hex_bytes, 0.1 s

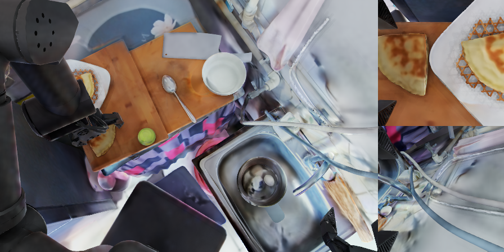R 400 767 -54, 22 59 78, 96 -1 -27, 103. L -268 920 165, -3 100 -1, 89 3 46, 103. Camera 966, 0 98 20, 100 0 0

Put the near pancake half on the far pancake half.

8008008008008008000007F67FB8558047FC808001
